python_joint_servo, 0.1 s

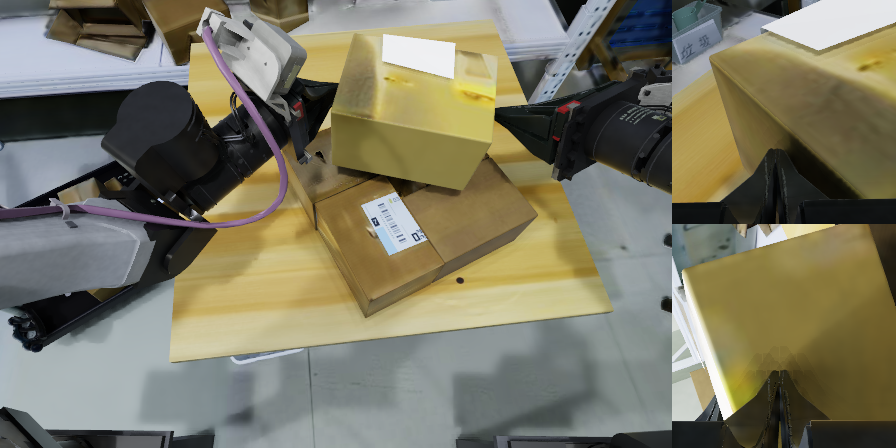R joints 4 71 45 0 -25 80, 361 -184 206, 78 47 -41, -36 -18 -91, 0. L joints -34 98 44 61 11 4, 390 6 209, 69 -71 12, -71 -70 -9, 0. Camera 57 -1 548, 44 1 -90, 1 -100 0
right.servo_j([0.065, 1.241, 0.778, 0.000, -0.428, 1.394])
right.gripper.move(0.000)
left.servo_j([-0.600, 1.709, 0.776, 1.056, 0.201, 0.070])
left.gripper.move(0.000)

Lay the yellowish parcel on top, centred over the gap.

right.servo_j([0.075, 1.164, 0.716, 0.011, -0.506, 1.400])
left.servo_j([-0.666, 1.668, 0.691, 1.099, 0.266, 0.073])
